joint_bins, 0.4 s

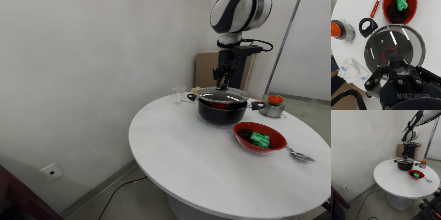R joints 0 31 -13 -96 8 123 -17, 653 -121 186, -5 3 -100, -2 100 3, 45. Camera 245 356 370, 82 -32 -47, -40 -92 -7

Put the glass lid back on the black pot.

127 129 128 125 128 134 126 13
